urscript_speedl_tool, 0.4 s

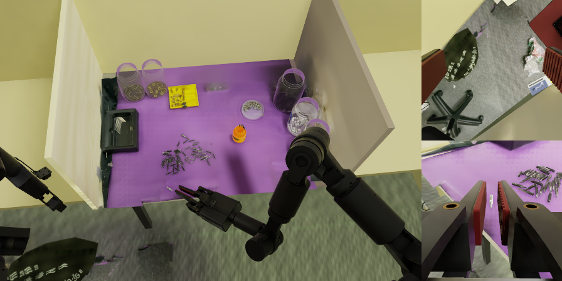R -100 1095 423, -76 39 52, 57 1 82, 11. L -467 967 347, 4 100 2, 79 -2 -62, 86. Camera 1155, 0 87 49, 100 0 0

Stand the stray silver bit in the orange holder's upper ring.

speedl(in_tool([-0.041, -0.002, 0.121, 0.00, 0.00, 0.00]), a=5) # right
rq_move(219) # right
speedl(in_tool([0.000, 0.000, 0.000, 0.00, 0.00, 0.00]), a=5) # left
rq_move(0) # left
